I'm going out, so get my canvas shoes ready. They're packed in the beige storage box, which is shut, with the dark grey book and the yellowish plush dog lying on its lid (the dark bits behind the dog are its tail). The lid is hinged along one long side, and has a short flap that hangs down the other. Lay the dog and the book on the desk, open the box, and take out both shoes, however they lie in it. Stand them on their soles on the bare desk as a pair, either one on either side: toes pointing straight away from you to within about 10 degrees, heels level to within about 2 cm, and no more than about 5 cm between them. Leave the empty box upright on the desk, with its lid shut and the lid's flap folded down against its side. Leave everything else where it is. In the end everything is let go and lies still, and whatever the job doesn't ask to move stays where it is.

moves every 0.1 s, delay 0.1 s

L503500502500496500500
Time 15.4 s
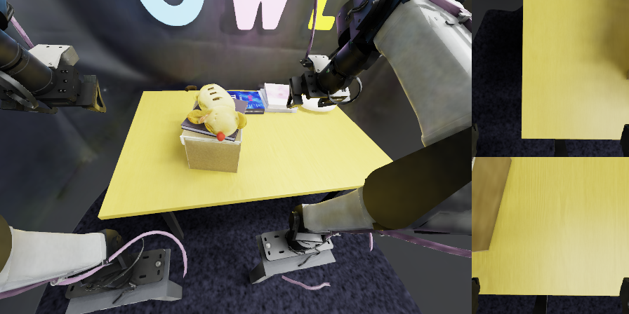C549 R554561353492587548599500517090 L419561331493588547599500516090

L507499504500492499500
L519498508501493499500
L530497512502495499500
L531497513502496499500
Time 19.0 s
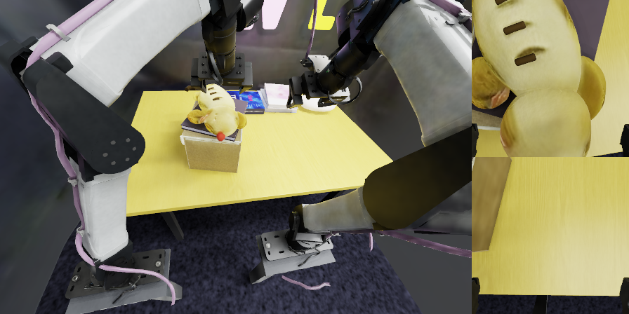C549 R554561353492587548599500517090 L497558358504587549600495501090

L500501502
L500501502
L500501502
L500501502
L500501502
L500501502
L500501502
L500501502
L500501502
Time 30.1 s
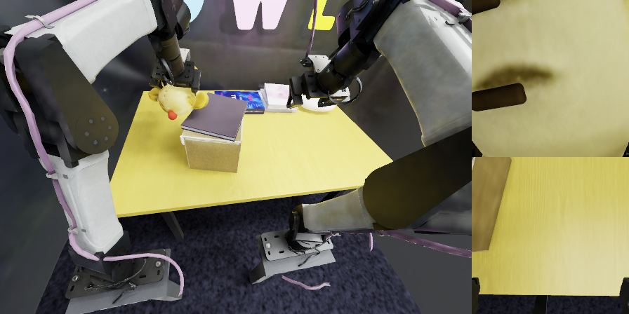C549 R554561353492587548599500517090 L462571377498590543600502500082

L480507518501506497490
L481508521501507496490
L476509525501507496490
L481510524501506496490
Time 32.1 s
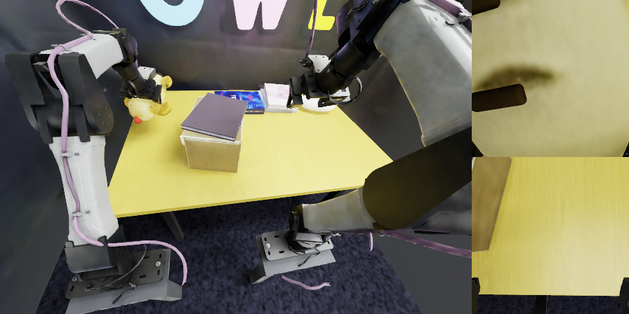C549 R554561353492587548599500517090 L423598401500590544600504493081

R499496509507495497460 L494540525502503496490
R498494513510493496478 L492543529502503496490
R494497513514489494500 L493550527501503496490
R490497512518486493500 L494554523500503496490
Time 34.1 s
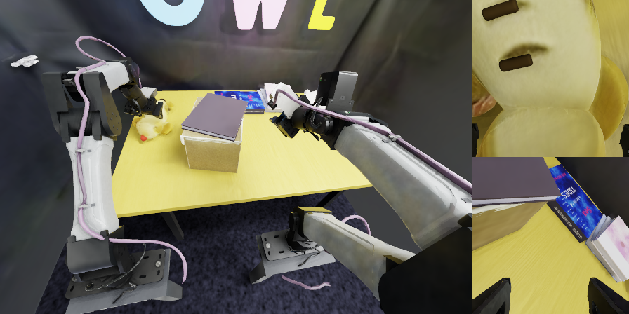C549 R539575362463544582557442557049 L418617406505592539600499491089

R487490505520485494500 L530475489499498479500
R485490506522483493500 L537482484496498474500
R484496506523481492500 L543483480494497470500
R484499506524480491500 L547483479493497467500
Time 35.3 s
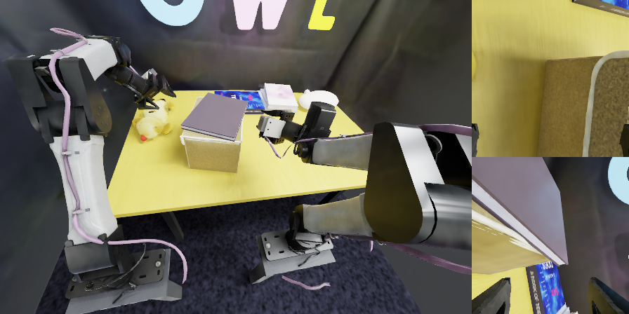C549 R528585367429516569515408536049 L443593398556573539578437505089

R487506501521481491500 L547474488494499467500
R488505501519482492500 L545475489494500469500
R491499502517486494500 L538479492496501475500
R492495504516488495500 L533482493496502478500
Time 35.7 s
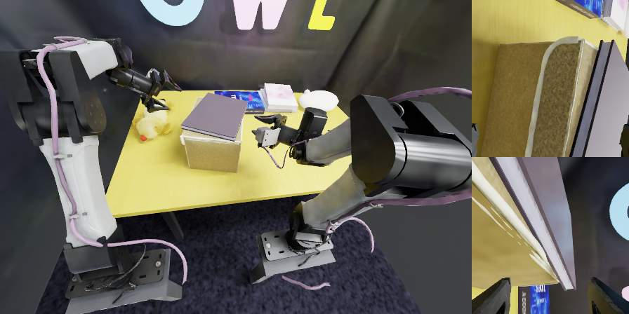C549 R525591368420513558503403526049 L452587394570560539560421512089

R493493505514489496500 L530486492496502480500
R494495505512490497500 L528488491496502481500
R495497504510491497500 L526490491496503483500
R495498503508492497500 L524489492497503485500
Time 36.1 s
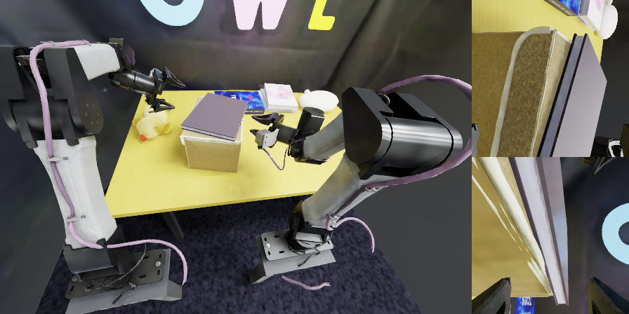C549 R523591369415510552498401515049 L457584393576551539549414515089

R496497502507494498500 L521491494498504487500
R496497503506495499500 L520492492497504488500
R496499503505495499500 L520492492497504488500
R496500504505494498500 L522493490496504487500
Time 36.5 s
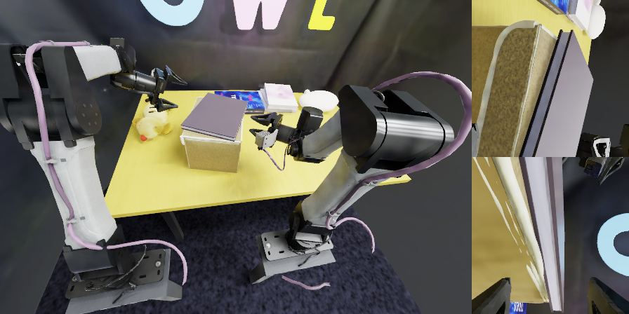C549 R522592369413509549495401510049 L459582393579546540544412516089

R497498504505495498500 L520494491497504488500
R498497503504496499500 L518495493498505490500
R499499501502497500500 L515496494498505492500
L514497494498505493500
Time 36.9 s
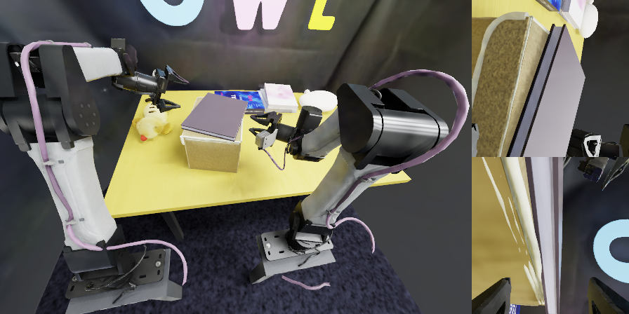C549 R522591370412509548493400505049 L461581392581543540539410518089

R499499501 L514497494498505493500
R498499501 L513498494498505493500
R498499501 L514498494498505493500
R499499502 L513498494498505493500
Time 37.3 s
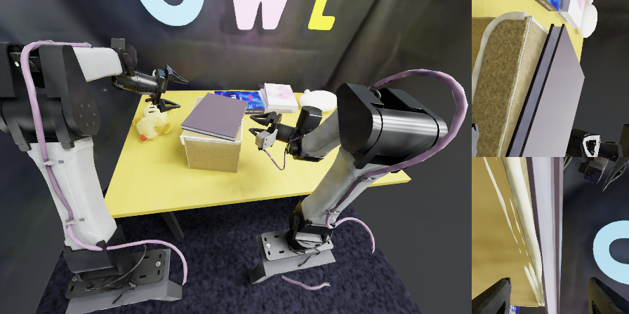C549 R522592370412508547493400505049 L461581392581543540539410518089

L513498494498505493500
L513498494499505493500
L513498494498505494500
L513498494498505494500
L513498493498505494500
L513498493498505493500
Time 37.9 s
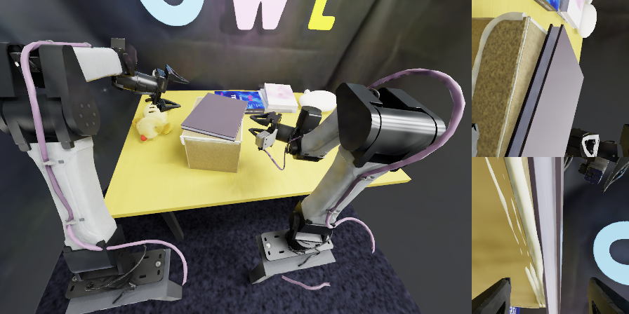C549 R522592370412508546493400505049 L461581392581543540539410517089

L513498493498505493500
L513498493498505493500
L513498493498505494500
L513499494498504494500
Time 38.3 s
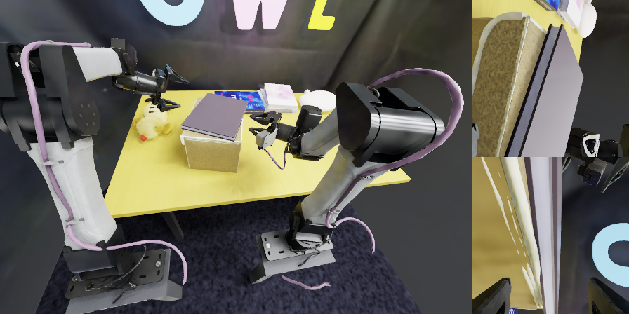C549 R522591370411508546493400505049 L461581392581542540539409517089

L512499494498504494500
L510500494498504495500
L509499495498504495500
L509499495498503495500
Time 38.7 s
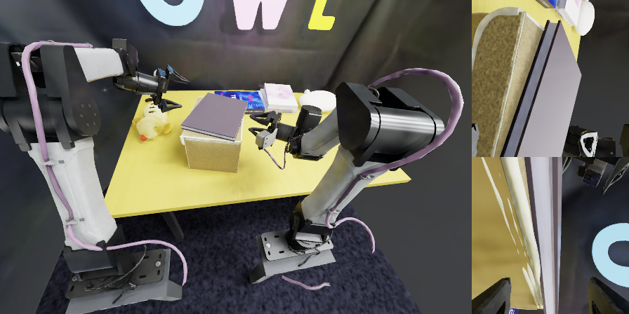C549 R522591370411508545493400505049 L462581392582542539538409517090

L509499495498503495500
L509499495498503496500
L509500495499504496500
L509500495499504496500
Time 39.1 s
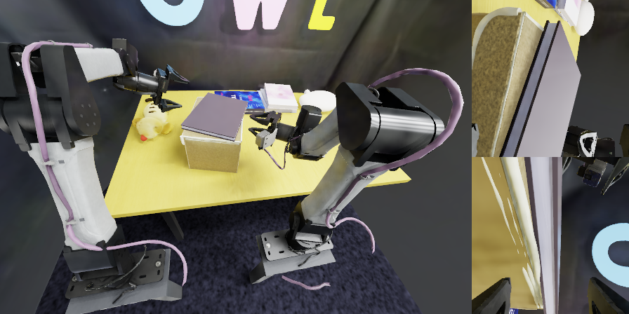C549 R522591370411508545493400505049 L462581392582541539537409518090

R499500502 L512498497499502496500
R498500505500502500500 L515496500500501496500
R493501507 L526496497499502496500
R488502508499501500500 L534495494499502496500
R487503507 L535497492499502497500
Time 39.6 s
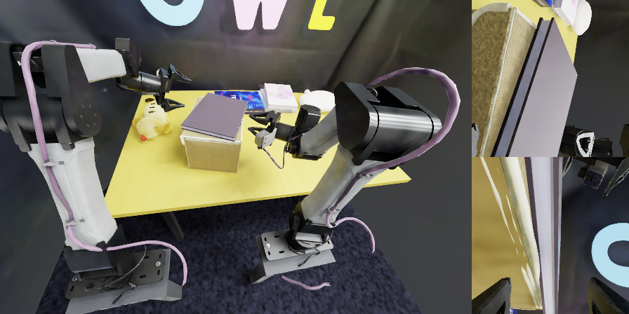C549 R521592371411508545493400504049 L466580392583540539536408517090

R490502507499501500500 L532498492
R495502505 L526499495
R498500504 L522501495
R499500503 L521503495
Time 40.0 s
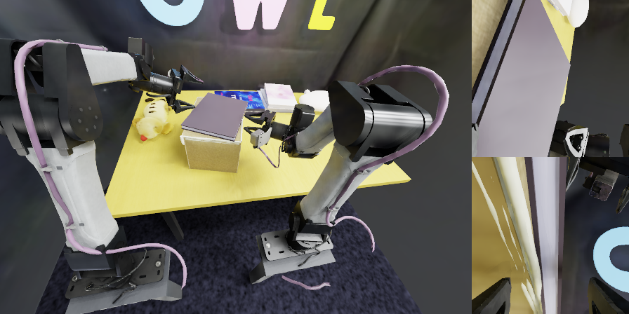C549 R518592372411508545493400504049 L476579389584539538536408517090

R499500502 L520503494
L517503495
L515503496499501499500
L513503497
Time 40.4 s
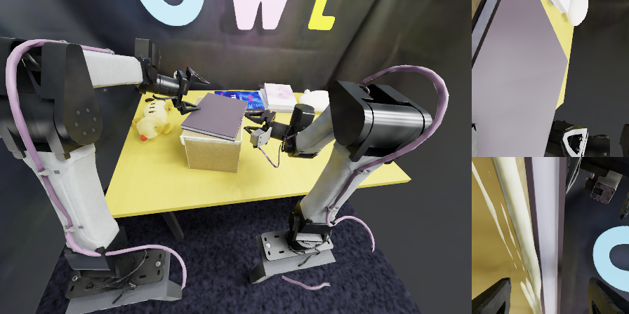C549 R518592373411508545493400504049 L480579388584539538536408517090

L513503496
L514503495498502499500
L512503495498502499500
L511504495498502498500
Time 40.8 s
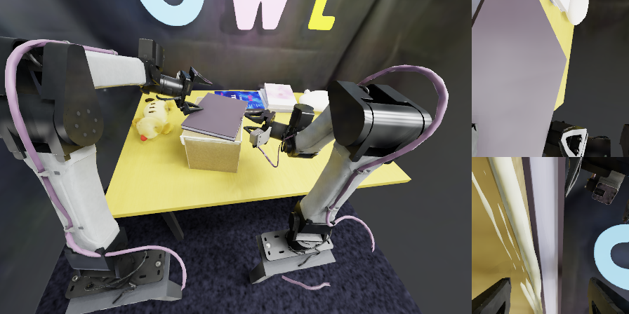C549 R517592373412508546493400505049 L483579387584540538536408517090

L511504495
L509503495
L509503496
L507503497
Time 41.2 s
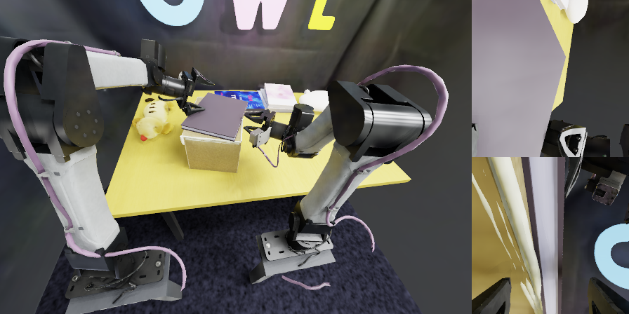C549 R517592373412508546493400505049 L485579387584539538535408517090

L506504497
L505503497
L505504497
L505504497
L505504497
L505504497
L505504497
L505503497
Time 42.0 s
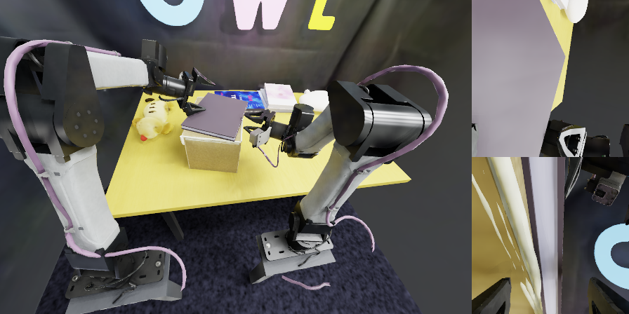C549 R517592373412508546493400505049 L485579387584539538535408517090

L505503497
L504503497
L503503497
L502503497
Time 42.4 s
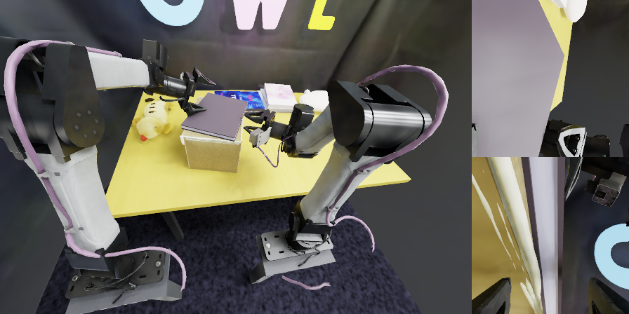C549 R517592373412508546493400505049 L486579387584539538535408517090

L502503497
L502503497
L502503498
L501503498
L501503498
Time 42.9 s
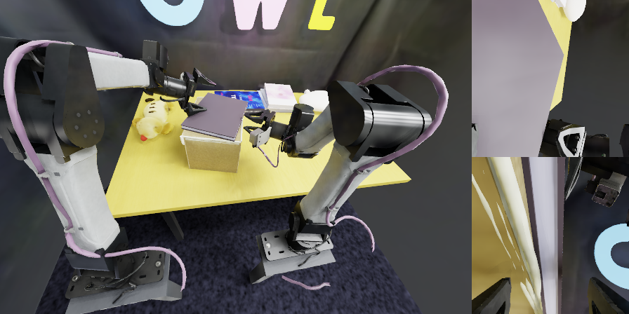C549 R517592373412508546493400505049 L486579386585538537535408516090

L500503499
L500503499
L500503499
L500503499
L500503499
L494504497498502501500
L488504495497503501500
L475503499497503501500
L465502505498502500500
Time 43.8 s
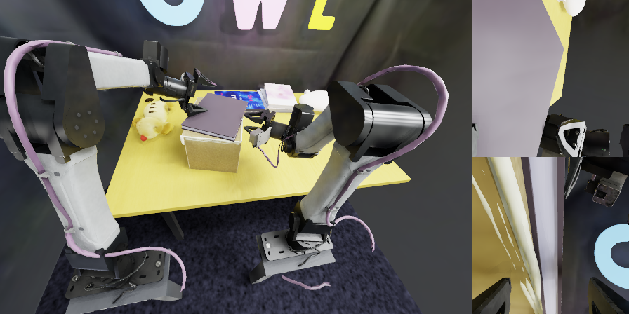C549 R517592373412508546493400505049 L486579385586539534535408517090

L454501517500499500500
L452502524503497501500
L465503519503498501500
L480506512503500501500
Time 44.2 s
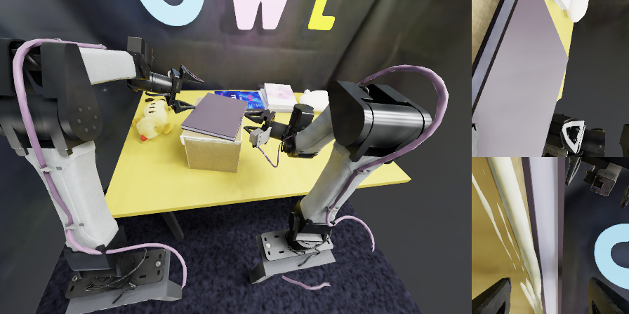C549 R517592373412508546493400505049 L474578388585539536534408519090

L490507508
L494508508
L495509509503499500500
L501507507503499500500
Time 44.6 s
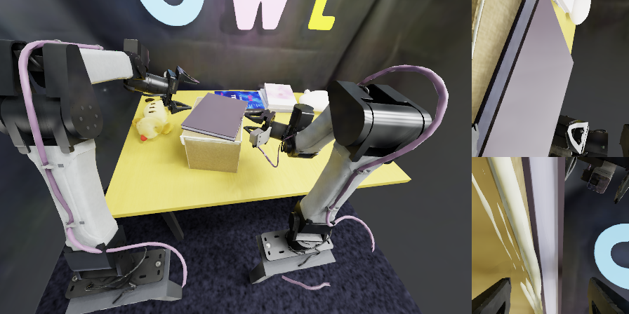C549 R517592373412508546493400505049 L472580389585539535535408519090

L507506505
L511503504
L514498503504499501500
L515494502505499501500
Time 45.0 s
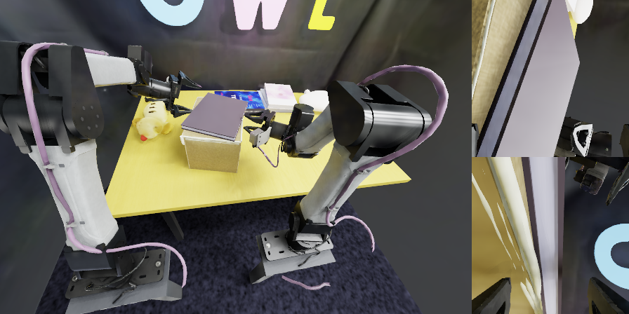C549 R517592373412508546493400505049 L474583388585539535534408520090

L516494500504499501500
L520494498503500501500
L522495497
L519496497
